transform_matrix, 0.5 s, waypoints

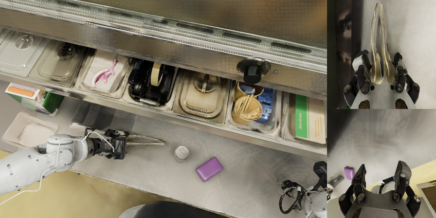R 338 -368 97, 32 -2 -95, -57 -80 -17, 83. L 367 238 49, 49 -57 -66, -85 -14 -50, 67. Camera 182 27 864, 41 11 -91, 26 -97 0
right matrix: 0.758 -0.569 0.318 0.338 -0.595 -0.804 -0.020 -0.368 0.267 -0.174 -0.948 0.097; gripper: 0.083
left matrix: -0.193 -0.852 0.487 0.367 -0.807 -0.145 -0.573 0.238 0.559 -0.503 -0.659 0.049; gripper: 0.067

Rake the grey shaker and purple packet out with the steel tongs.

right matrix: 0.758 -0.569 0.318 0.338 -0.595 -0.804 -0.020 -0.368 0.267 -0.174 -0.948 0.096; gripper: 0.084
left matrix: 0.081 -0.936 0.342 0.356 -0.720 -0.292 -0.630 0.246 0.689 -0.195 -0.698 0.038; gripper: 0.028
